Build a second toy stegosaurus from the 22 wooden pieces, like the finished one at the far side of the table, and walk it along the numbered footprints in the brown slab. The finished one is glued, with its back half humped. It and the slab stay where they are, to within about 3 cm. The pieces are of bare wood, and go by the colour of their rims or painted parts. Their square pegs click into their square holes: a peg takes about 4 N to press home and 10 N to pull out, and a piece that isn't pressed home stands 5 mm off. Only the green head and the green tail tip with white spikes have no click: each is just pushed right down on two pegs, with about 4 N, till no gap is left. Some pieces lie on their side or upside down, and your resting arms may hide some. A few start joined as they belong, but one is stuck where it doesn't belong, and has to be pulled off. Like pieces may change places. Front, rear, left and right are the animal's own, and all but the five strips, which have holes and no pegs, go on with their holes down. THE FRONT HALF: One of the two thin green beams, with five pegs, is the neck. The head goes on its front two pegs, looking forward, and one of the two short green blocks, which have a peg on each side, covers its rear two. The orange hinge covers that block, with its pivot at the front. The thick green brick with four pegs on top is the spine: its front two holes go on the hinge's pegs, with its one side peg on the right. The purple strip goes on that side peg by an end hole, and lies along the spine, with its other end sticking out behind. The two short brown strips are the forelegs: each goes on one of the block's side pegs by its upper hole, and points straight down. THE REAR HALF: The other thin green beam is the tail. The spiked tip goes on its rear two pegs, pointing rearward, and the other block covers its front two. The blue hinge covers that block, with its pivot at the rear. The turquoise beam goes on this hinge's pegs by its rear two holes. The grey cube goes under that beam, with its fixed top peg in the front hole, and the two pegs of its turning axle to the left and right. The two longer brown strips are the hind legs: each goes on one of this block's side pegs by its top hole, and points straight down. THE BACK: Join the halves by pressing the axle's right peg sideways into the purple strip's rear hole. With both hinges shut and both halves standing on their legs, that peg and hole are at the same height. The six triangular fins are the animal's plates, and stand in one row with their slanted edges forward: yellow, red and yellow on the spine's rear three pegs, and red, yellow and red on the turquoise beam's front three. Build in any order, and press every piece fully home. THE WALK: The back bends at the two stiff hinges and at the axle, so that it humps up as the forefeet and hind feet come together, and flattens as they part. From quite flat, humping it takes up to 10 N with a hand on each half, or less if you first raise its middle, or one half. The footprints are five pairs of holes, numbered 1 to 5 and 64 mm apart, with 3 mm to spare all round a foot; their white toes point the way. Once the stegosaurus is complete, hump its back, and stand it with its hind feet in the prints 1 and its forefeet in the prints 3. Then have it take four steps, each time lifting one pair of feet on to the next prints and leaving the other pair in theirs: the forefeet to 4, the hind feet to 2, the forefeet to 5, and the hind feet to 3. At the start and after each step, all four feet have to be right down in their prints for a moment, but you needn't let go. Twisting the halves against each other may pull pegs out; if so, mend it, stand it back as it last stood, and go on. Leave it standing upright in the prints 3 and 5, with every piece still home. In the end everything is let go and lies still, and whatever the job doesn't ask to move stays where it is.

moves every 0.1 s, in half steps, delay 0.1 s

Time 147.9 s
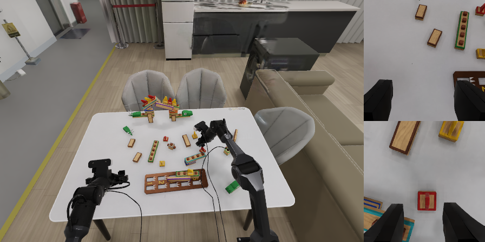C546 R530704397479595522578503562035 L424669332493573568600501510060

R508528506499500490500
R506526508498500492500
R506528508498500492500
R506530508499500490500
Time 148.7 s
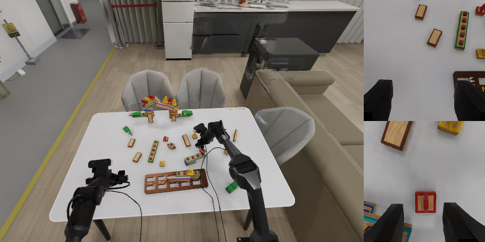C546 R530708398481596520579503561035 L424669332493573568600501510060

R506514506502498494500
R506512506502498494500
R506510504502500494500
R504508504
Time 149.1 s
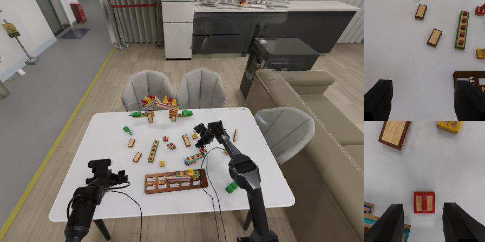C546 R531710398483596520579501561035 L424669332493573568600501510060

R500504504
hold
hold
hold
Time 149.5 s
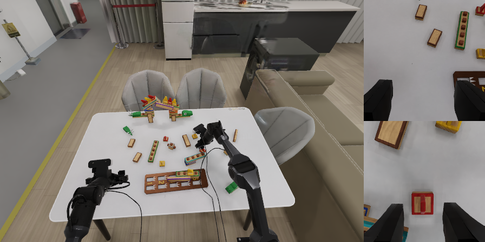C546 R531710398484597521579500562035 L424669332493573568600501510060

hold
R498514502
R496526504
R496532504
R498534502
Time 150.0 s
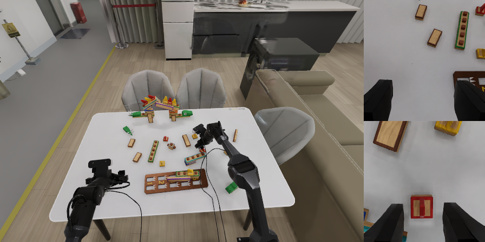C546 R531713399484596522579499561035 L424669332493573568600501510060

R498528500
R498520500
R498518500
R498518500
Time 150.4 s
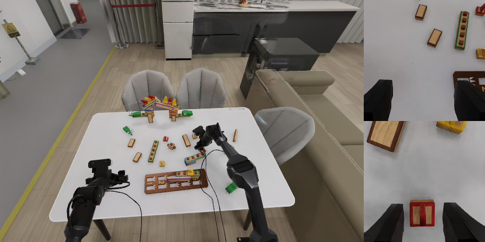C546 R530716400484596522579499561035 L424669332493573568600501510060

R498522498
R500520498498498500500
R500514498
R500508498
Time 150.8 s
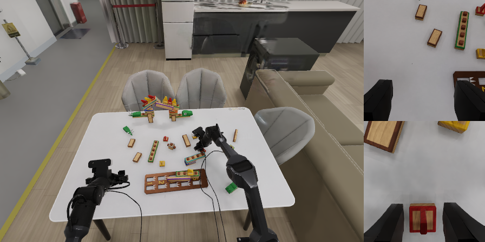C546 R530719400484596521579500561035 L424669332493573568600501510060

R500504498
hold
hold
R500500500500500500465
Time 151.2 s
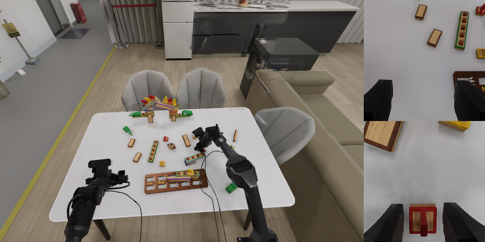C546 R530719400484596521579500561035 L424669332493573568600501510060

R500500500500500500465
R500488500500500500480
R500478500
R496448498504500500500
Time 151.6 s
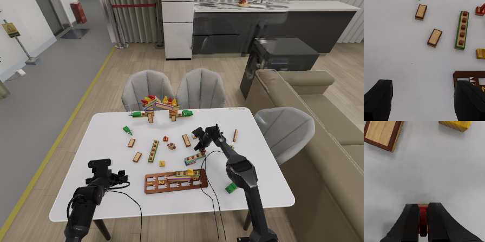C546 R530719400484596521579500562005 L424669332493573568600501510060

R492416496508498502500
R479384483512490505496
R465360474518484505496
R450356459520474505496
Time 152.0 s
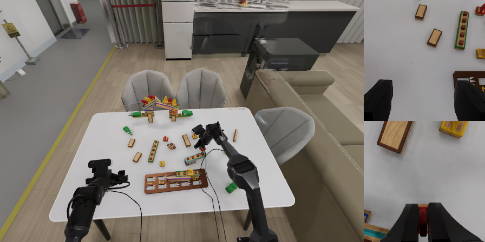C546 R528706398482595525577498564005 L424669332493573568600501510060

R439368445518468505496
R430392428514460503496
R424410420514458503496
R430434422510458501496
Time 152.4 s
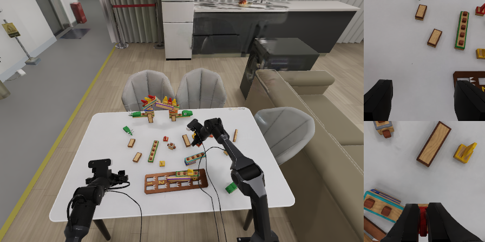C546 R517687389475592529562492578005 L424669332493573568600501510060

R436450429508460500496
R449464443506468500496
R451476439504468500496
R449484433502466500496
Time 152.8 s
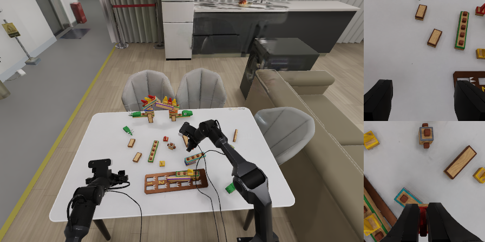C546 R508680379469591527544488589005 L424669332493573568600501510060

R457488444502470500496
R455500442500468498496
R453510438498466496496
R461512448498472498496
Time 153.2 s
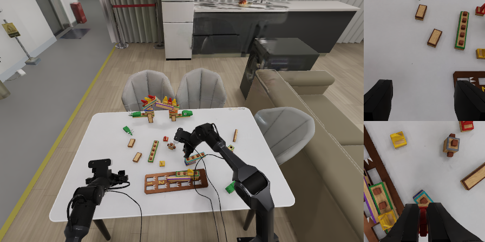C546 R502680369467592521527487596005 L424669332493573568600501510060

R465526446494472496496
R465540442492470494496
R474536455492476496496
R478548459490478494496
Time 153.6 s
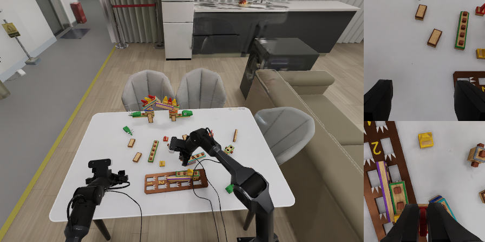C546 R497685360468594513510490599005 L424669332493573568600501510060

R482558463488478493496
R487548473488484493496
R493556480486488493496
R497558482486492493496
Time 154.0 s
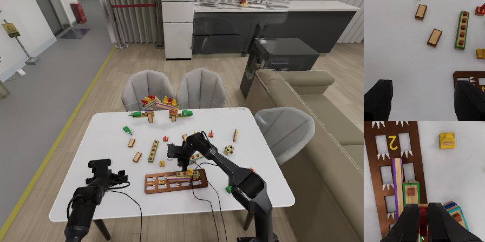C546 R495691357469595507500493600005 L424669332493573568600501510060

R499550484486494493496
R503548486488496493496
R503544488488498495496
R503540490488498495496
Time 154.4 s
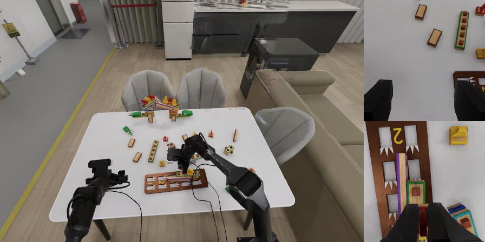C546 R496696355472596503497496600005 L424669332493573568600501510060

R502538492490500497496
R504536492492500498496
R506534494492500500496
R504528494492500500496
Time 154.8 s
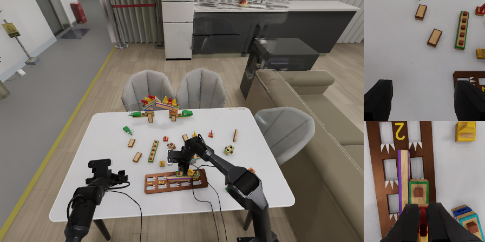C546 R496700355473596501496497600005 L424669332493573568600501510060

R506528496492502500496
R506530496492502500496
R506528496492502498496
R506524494492502498496
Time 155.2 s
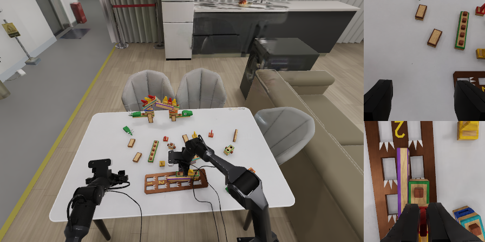C546 R497702355473596501495498600005 L424669332493573568600501510060

R504520494494502500496
R504516494494502500496
R504514494494502500496
R502510494494502500496
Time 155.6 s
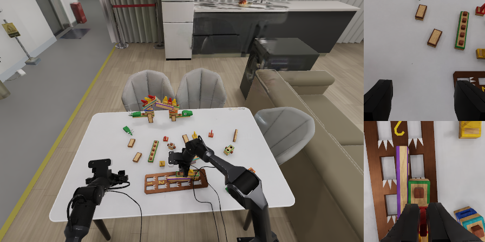C546 R497703355473596501496498600005 L424669332493573568600501510060

R502510494494502498496
R502510494
R502508496
R502504496
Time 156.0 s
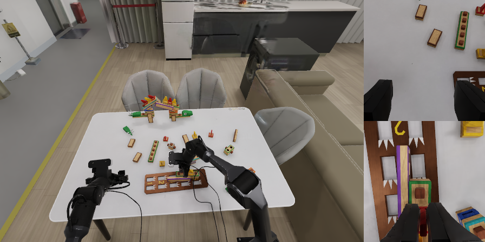C546 R497704355473596499496500600005 L424669332493573568600501510060

hold
hold
hold
hold
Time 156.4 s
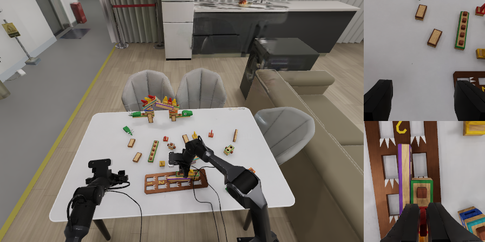C546 R498705354474597499496500600005 L424669332493573568600501510060

hold
R502500500
R504502500500500502496
R506504500
R508504500
R506500502
R502496502
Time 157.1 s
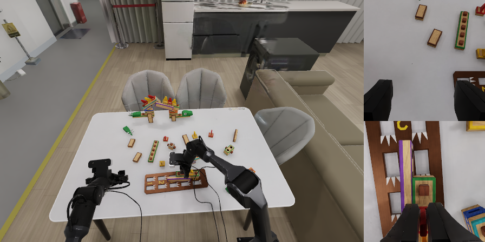C546 R499706354474597497497503600005 L424669332493573568600501510060

R500494504
R500492504
R500492504
R500492504
R500494502
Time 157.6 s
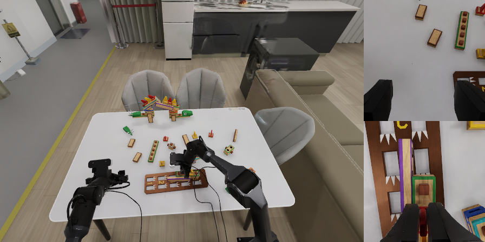C546 R499706354474596497497502600005 L424669332493573568600501510060

R498494502
hold
hold
hold
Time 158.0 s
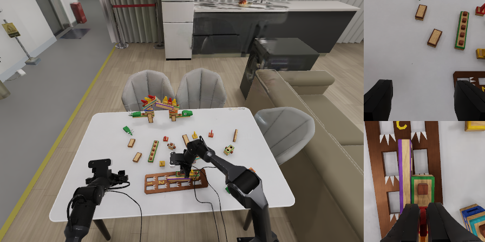C546 R499705354473596498497501600005 L424669332493573568600501510060

R500500500
hold
R500502498
R502506498
R502508498
R500506498
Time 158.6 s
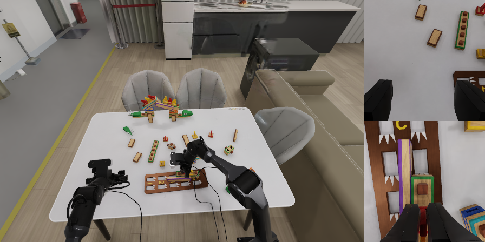C546 R499706354473596498496501600005 L424669332493573568600501510060

R500506500
R500506500
R502512498
R502518496496500498496
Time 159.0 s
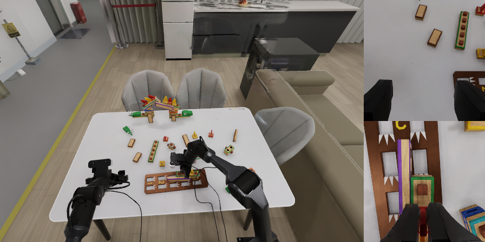C546 R499706354473596499496500600005 L424669332493573568600501510060

R502516496
R502512498
R502512498
R502512498
R502512498
R502510498
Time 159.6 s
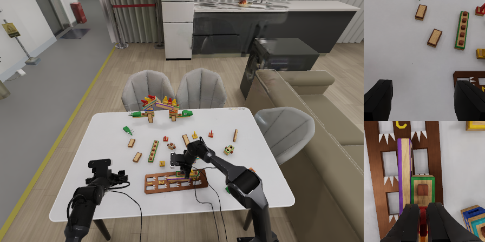C546 R499707354473596498496501600005 L424669332493573568600501510060

R500506498
R500502500
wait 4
R502514496500500498496
R506526492498500494496
R511542487494498492496
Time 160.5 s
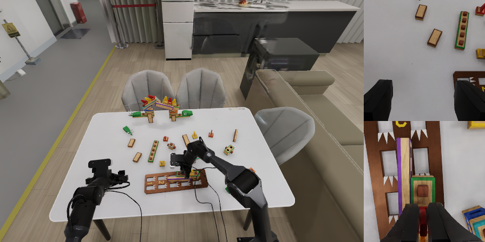C546 R499708354473596498497501600005 L424669332493573568600501510060

R515554481491498490496
R517556477489498487496
R521554475489498487496
R519552475489498487496
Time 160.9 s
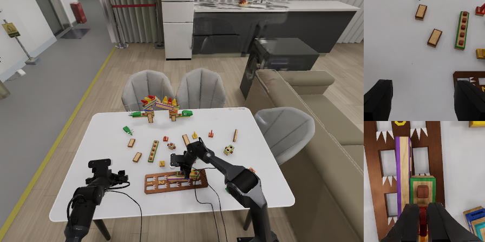C546 R499709354474596498497502600005 L424669332493573568600501510060

R519552475489498487496
R519552475489498487496
R519552475489498487496
R511530485494498492496
R504510492500498496496
R502498494502500498496
R498488498502500500496
R500490496
R500492496
R500492498
R500492498
R500492498
R500492498
R500492498
R500492498
R500494498
R498494498
R498494500
R498496500
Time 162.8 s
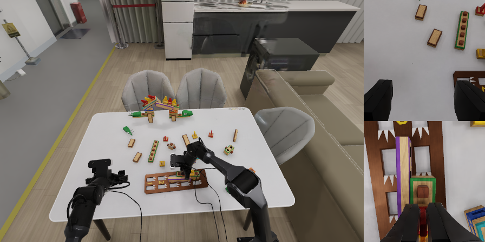C546 R499709354474597498496501600005 L424669332493573568600501510060

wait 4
R500502502
R500506502
R500506502500500500539
R500506502500500500539
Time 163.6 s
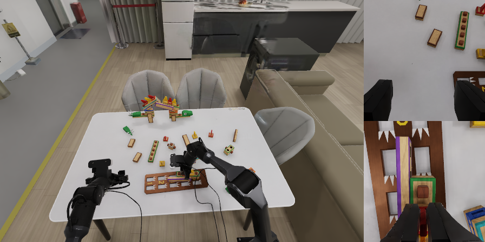C546 R499708354474597498496501600015 L424669332493573568600501510060

R502498500500500500528 L523490517502508496500
R506490500500500500509 L546480536504516490500
R508480500 L565482551509524486492
R512476501 L575488556511526485492
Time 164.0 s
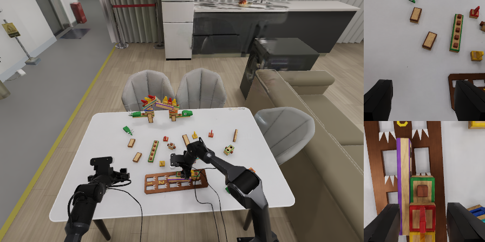C546 R499707353474596499496501600043 L429667336499572569600497504057

R512472503 L577494556511526485495
R524466509500508500500 L577494556513524483500
R533460516502516500500 L579492556515522481500
R541458520504520500500 L579492556515522481500
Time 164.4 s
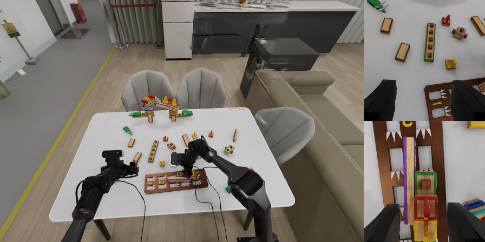C546 R502701353474596499499501600043 L441668345514568572599489491053

R551460523506526500500 L579492556515518481500
R557466521506530502500 L577492556517514481500
R561470521504532502500 L575492556517512481500
R561472521506532502500 L571498556515508483500
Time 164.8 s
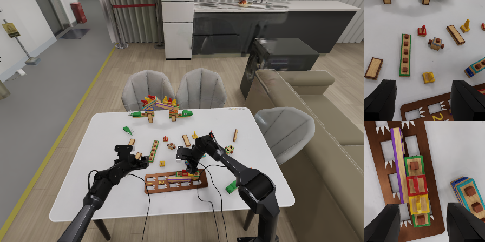C546 R510693355473596506513498599043 L453670354527562574596480482053

R559474521508534504500 L569504558515504485500
R559476521508534504500 L565506555515500485500
R559478521508534504500 L558518551513494489500
R559480519508534504500 L550528549508490494500
